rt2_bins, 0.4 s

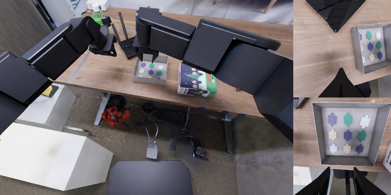R 632 18 122, 3 2 -100, -14 -99 -2, 41. L 668 160 120, 30 -35 -89, -30 -92 26, 0. Base. Camera 219 24 516, 50 0 -87, -1 -100 0

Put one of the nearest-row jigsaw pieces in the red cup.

0 132 119 75 123 131 123 149 127 138 125 127 129 132 255 128 128 128
